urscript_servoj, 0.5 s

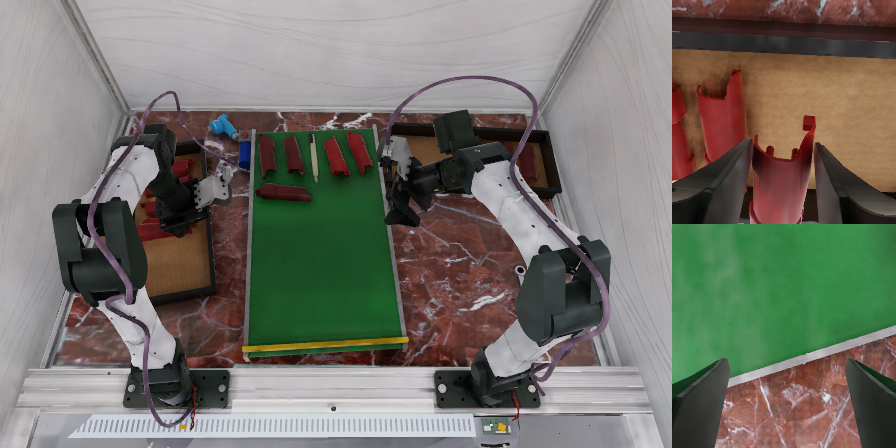R joints 15 92 78 -47 -42 -50, 331 -120 173, 17 73 -66, 97 -24 -1, 73. L joints 4 105 81 -65 12 81, 334 332 77, 2 -21 -98, -97 -22 3, 37. Camera -182 6 952, 51 -1 -86, 0 -100 1
servoj([0.2617, 1.6017, 1.3558, -0.8290, -0.7286, -0.8655]) # right
rq_move(44) # right
servoj([0.0754, 1.8360, 1.4115, -1.1401, 0.2106, 1.4189]) # left
rq_move(150) # left

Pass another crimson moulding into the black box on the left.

servoj([0.2617, 1.6017, 1.3559, -0.8296, -0.7295, -0.8655]) # right
servoj([0.0748, 1.8726, 1.2793, -0.9660, 0.2122, 1.4177]) # left
rq_move(210) # left
